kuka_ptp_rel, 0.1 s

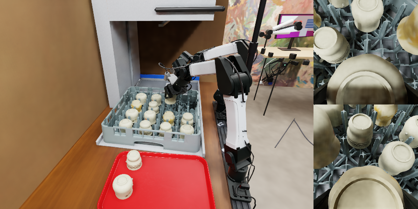R joints -21 67 47 -37 -36 -53, 301 -251 171, 60 42 -68, 65 -76 10, 65. L joints -53 107 86 -31 -6 -6, 307 -141 169, 44 -45 -78, -71 -70 0, 68. Camera 207 764 624, 17 -85 -49, -98 -19 -2

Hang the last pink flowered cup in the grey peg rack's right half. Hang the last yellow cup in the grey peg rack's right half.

R: PTP_REL {A1 0.04, A2 1.81, A3 0.02, A4 0.14, A5 0.08, A6 -0.88}
R: GRIP(23.7)
L: PTP_REL {A1 -0.07, A2 1.11, A3 0.02, A4 -0.02, A5 -0.03, A6 -0.08}
L: GRIP(26.2)
